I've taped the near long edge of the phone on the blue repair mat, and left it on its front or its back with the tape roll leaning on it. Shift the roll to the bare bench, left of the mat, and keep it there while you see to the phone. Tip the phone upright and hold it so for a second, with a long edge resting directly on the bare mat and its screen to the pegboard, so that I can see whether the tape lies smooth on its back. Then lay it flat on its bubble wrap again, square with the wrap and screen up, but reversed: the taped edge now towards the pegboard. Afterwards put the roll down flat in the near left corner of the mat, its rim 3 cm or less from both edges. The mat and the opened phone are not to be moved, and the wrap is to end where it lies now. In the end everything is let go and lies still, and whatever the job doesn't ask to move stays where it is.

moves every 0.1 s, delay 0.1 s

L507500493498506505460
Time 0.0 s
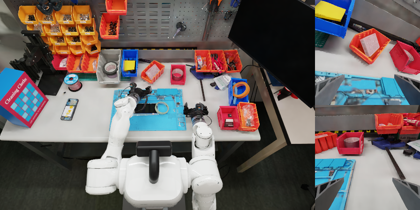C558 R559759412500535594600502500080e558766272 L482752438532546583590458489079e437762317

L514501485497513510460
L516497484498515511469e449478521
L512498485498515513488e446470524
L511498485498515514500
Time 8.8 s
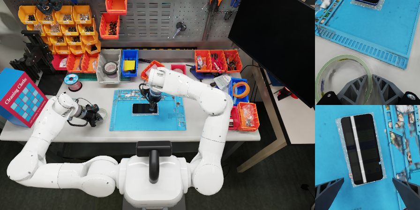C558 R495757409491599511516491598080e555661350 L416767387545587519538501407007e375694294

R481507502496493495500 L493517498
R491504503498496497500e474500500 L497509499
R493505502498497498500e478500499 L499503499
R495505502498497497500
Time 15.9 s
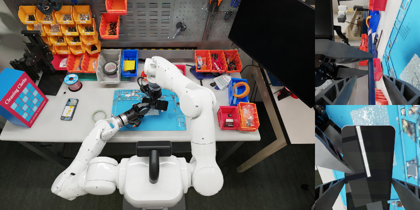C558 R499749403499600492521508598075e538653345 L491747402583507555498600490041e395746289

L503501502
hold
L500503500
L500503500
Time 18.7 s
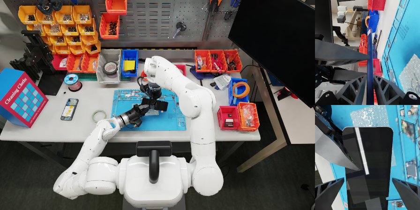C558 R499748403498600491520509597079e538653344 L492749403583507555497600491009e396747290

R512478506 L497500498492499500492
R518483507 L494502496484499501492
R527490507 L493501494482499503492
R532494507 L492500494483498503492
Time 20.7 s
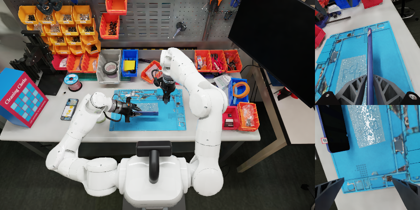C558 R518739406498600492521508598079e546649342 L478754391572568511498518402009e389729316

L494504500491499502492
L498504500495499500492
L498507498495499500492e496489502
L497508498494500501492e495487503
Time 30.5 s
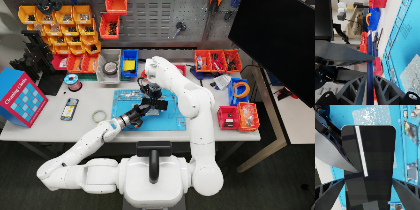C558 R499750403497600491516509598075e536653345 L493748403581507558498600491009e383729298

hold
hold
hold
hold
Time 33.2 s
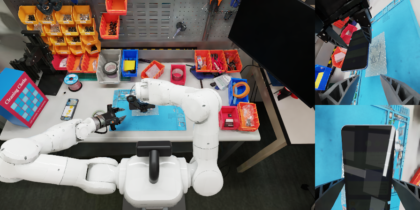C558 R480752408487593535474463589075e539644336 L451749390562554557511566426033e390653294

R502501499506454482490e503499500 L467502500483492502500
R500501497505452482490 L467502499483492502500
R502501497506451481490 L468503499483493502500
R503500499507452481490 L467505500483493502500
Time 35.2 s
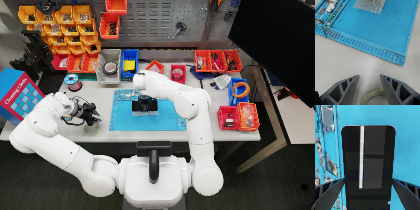C558 R481762407498600508504508400075e532656346 L415762387547586519538500407033e400648313

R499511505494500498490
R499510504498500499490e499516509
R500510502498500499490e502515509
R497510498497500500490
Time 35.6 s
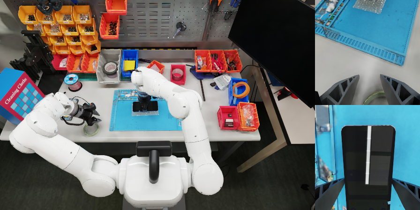C558 R481767409501600501505501400075e528664350 L415762387547586519538500407033e400648313

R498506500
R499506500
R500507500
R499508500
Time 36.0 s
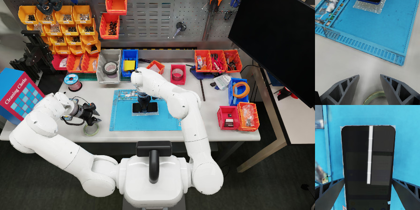C558 R481769409501600500504500400075e528667351 L415762387547586519538500407033e400648313

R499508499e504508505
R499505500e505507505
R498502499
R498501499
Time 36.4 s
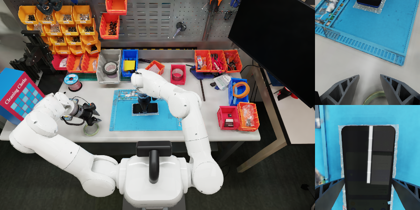C558 R481771409501600500505500400075e529669352 L415762387547586519538500407033e400648313

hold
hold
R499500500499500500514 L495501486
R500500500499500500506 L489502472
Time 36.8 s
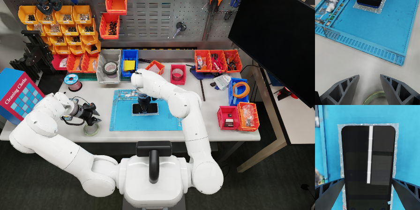C558 R480771409501600500504499400075e529669352 L414762385547586519537500407033e400647312

L491503477
R502493500 L491502478
R504484499 L488502471
R503486500 L490502477
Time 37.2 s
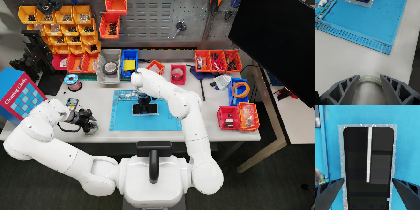C558 R481768409501600500505499400079e530668352 L410763374547586519537500407033e399646306

R508482500 L491502480
R514476498e516486497 L490504475
R510482501e514491498 L493504482
R507486498 L497506493
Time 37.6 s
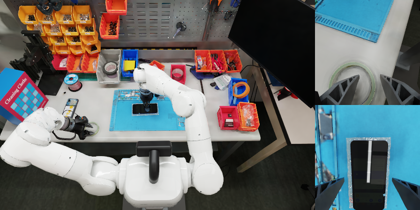C558 R485762409501600500505500400079e533664351 L407764367547586519537500407033e399644302

R510485497 L499508498
R512483501 L500509496
R511487500 L500508496
R509490499 L500506496
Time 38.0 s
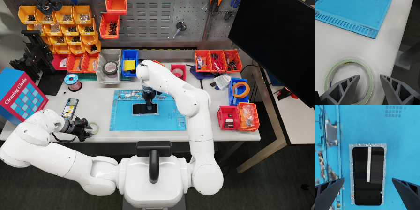C558 R488756409501600500505500400079e536660350 L406766366547586519538500407033e398645302

R506494499 L500504497
R502498499 L500506498
L500508498
L500509499
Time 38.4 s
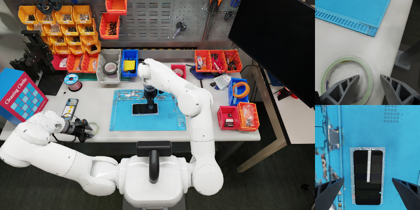C558 R490754409501600500505500400079e537659349 L406769365547586519538500407033e397646303

L500508499
L500508499
L500506500
L500503500
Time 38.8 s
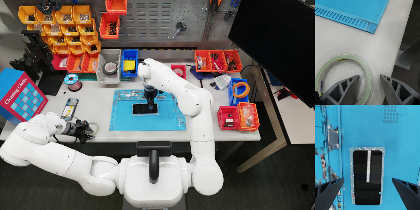C558 R490754409501600500505500400079e537659349 L406772365547586519538500407033e396647304

hold
hold
hold
L499501500500500501467
L499500500500500501467
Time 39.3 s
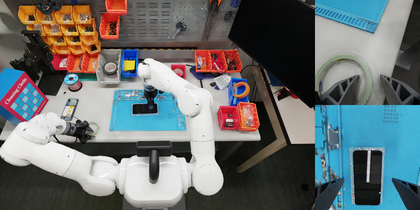C558 R490754409501600499505499400079e537659349 L406772365546586519538500407018e396648304

L500500500499500500482
L501500499499500500494
L500500500500500500494
L500500500500500500494
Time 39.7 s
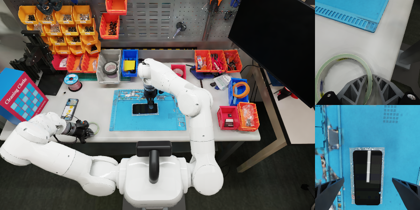C558 R490754409501600499505499400079e537659349 L406772365546587519538500407007e397647304

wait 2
L505489501
L509478502
L519479506
L529485510
L536492511
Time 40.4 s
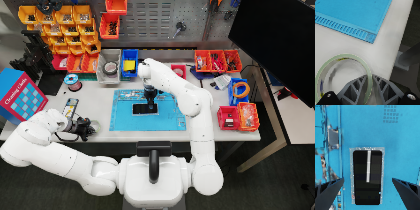C558 R490754409501600499505499400079e537659349 L413765367546587519538499408007e401643303

L536496511
L529499508
L528500508
L532499510
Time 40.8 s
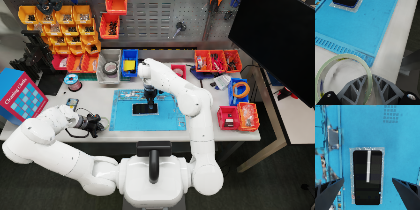C558 R490754409501600499505499400079e537659349 L424764371546587519538500408007e404641304

L529499507
L529500507
L530501509
L527500507
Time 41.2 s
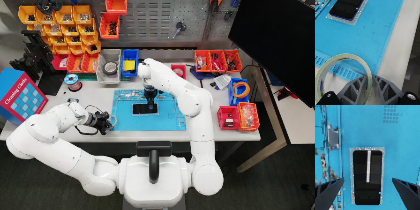C558 R490754409501600499505499400079e537659349 L437764375546587519538500408007e406640307

L522503504
L518506504
L515506502
L511505501
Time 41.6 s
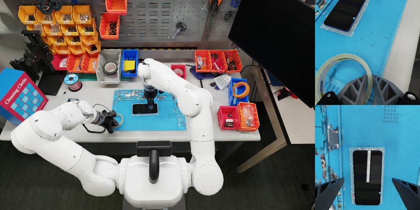C558 R490754409501600499505499400079e537659349 L444765377546587519538500407007e407640311

L508506500
L506507500
L505507500
L504507500
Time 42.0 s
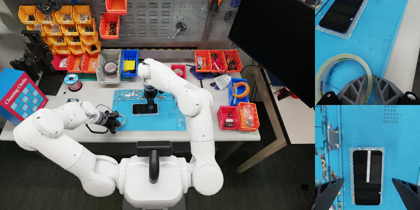C558 R490754409501600499505499400079e537659349 L447768377546587519538500407007e408641313

L505507499
L505506499
L504503499
L502501500
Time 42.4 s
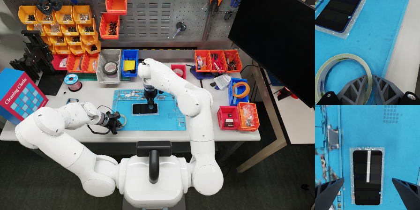C558 R490754409501600499505499400079e537659349 L448770377546587519538500407007e408642315

hold
hold
hold
L501500500500500500528
L500500500500500500528
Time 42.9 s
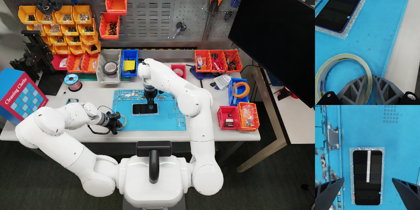C558 R490754409501600499505499400079e537659349 L448770377546587519538500407014e408642315

L500500500500500500519
hold
hold
hold
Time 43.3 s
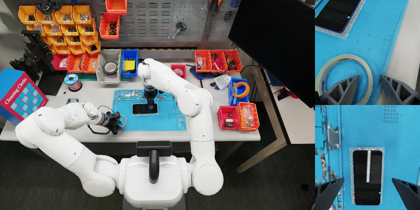C558 R490754409501600499505499400079e537659349 L448770377546587519538500407033e408641313

hold
L499486500
L498471499
L492457500
L488451499
L491469502
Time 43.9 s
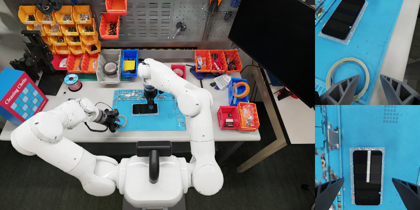C558 R490754409501600499505499400079e537659349 L447758375547587517537498407033e410638307

L495488504
L498499500
hold
hold
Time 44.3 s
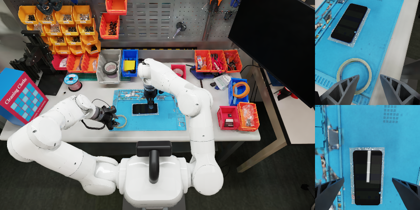C558 R490754409501600499505499400079e537659349 L445753376546587519537500407033e411636302

hold
hold
hold
hold
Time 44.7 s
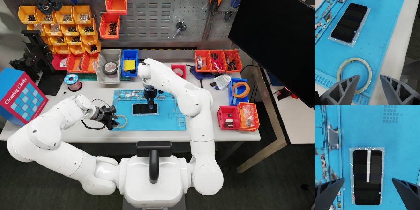C558 R490754409501600499505499400079e537659349 L445753376546587519538500407033e411636302

hold
hold
hold
hold
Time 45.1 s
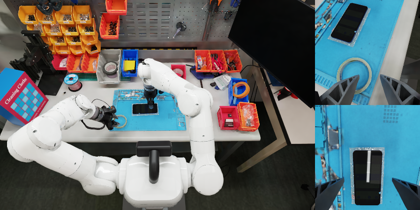C558 R490754409501600499505499400079e537659349 L445753376546587519538500407033e411636302

hold
hold
hold
hold
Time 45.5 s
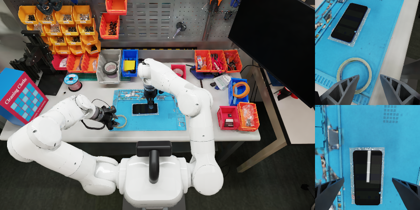C558 R490754409501600499505499400079e537659349 L445753376546587519538500407033e411636302

done
